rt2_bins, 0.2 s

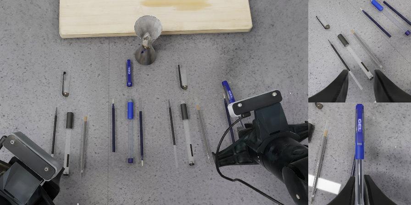R 315 -194 49, 48 11 -87, 31 -95 5, 9. L 249 130 91, 54 -30 -79, -62 -77 -13, 27. Camera 154 5 718, 30 -6 -95, -2 -100 6

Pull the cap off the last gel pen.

0 123 142 129 121 121 164 255 128 114 130 138 122 95 182
